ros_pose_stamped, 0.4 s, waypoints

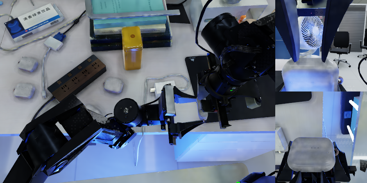R 218 -191 185, 0 13 -99, -100 9 1, 24. L 217 -200 135, -9 -96 25, -99 10 2, 59. Camera 21 -2 688, 43 -7 -90, -11 -99 3
right_pose: {position: {x: 0.2183, y: -0.1911, z: 0.1855}, orientation: {x: -0.672, y: 0.737, z: 0.049, w: 0.045}}
right_gripper: {position: 0.0236}
left_pose: {position: {x: 0.2172, y: -0.2003, z: 0.1346}, orientation: {x: 0.415, y: -0.449, z: 0.528, w: 0.590}}
left_gripper: {position: 0.0592}

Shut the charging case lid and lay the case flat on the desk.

right_pose: {position: {x: 0.2171, y: -0.1985, z: 0.1960}, orientation: {x: -0.672, y: 0.737, z: 0.058, w: 0.053}}
right_gripper: {position: 0.0225}
left_pose: {position: {x: 0.2179, y: -0.1997, z: 0.1362}, orientation: {x: 0.412, y: -0.447, z: 0.530, w: 0.590}}
left_gripper: {position: 0.0192}
